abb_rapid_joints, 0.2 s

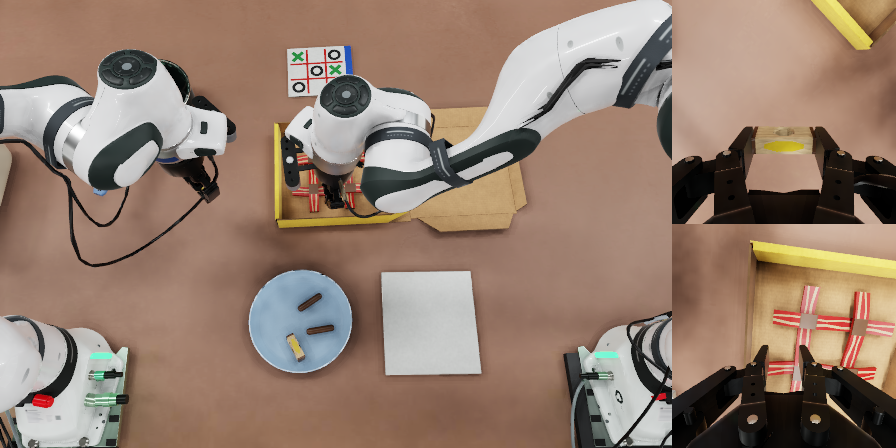R joints 18 41 45 -107 -41 138 -14, 335 42 77, 5 9 -99, 99 15 6, 34. L joints -32 -14 -9 -156 -3 142 8, 308 279 154, 0 0 -100, -71 -71 0, 52. Camera -108 16 1032, 36 1 -93, 0 -100 -1
T_ROB_R: MoveAbsJ [17.8,41.4,44.9,-106.7,-41.2,137.6,-14.3], vmax, fine, tool0;
T_ROB_R: g_MoveTo 34.2;
T_ROB_L: MoveAbsJ [-31.9,-13.8,-8.6,-155.9,-3.2,142.4,7.7], vmax, fine, tool0;
T_ROB_L: g_MoveTo 51.8;

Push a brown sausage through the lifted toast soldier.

T_ROB_R: MoveAbsJ [32.6,41.2,43.4,-100.4,-43.8,120.9,-10.7], vmax, fine, tool0;
T_ROB_R: g_MoveTo 34.3;
T_ROB_L: g_MoveTo 11.7;
